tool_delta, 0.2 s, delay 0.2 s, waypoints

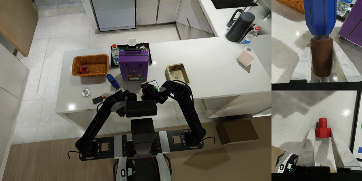R 52 1043 500, -27 79 54, 89 -1 45, 27. L -142 997 520, -45 21 87, 83 -25 49, 34. Camera 1065, -2 89 46, 100 2 0

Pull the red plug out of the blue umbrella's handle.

R497502503499498499473 L520487529504484492466
